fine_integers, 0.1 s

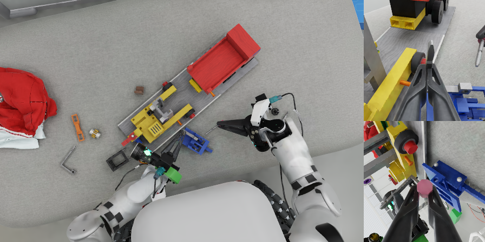R 258 -119 50, 34 80 -49, -53 -27 -80, 9. L 250 -9 74, 70 -70 -13, -71 -71 -3, 4. Camera 204 9 1023, 9 -3 -100, -22 -97 1
25799,-11941,5041,-19188,8051,-1,889,24985,-877,7398,18876,-8153,16809,377

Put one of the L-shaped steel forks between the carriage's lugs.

25798,-11936,5038,-19195,8039,-6,0,25055,-1075,7243,19272,-8456,16564,0
